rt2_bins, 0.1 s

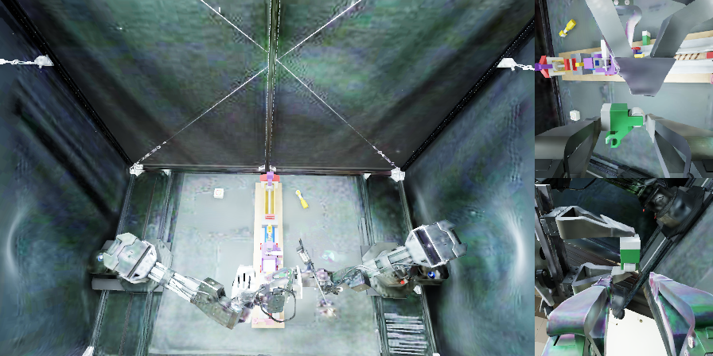R -84 -5 256, -1 100 -3, 51 -3 -86, 34. L -79 58 261, 47 -14 -87, -88 4 -48, 45. Camera -208 17 1216, 45 -1 -89, 2 -100 2

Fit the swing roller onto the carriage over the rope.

0 127 128 128 129 129 127 111 127 128 128 128 128 129 255
